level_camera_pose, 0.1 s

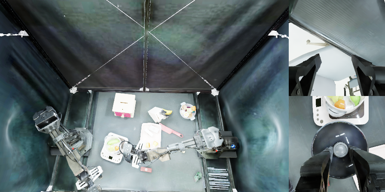R -60 1090 117, -48 86 14, 31 1 95, 26. L -269 1112 -39, 20 94 -28, 80 0 60, 55. Camera 1244, 1 90 43, 100 -1 0
R485773279452586514531501595026 L433778240520594472580500560055

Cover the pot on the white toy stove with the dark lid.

R478771284449585512526502596000 L433778240520594472580501560055
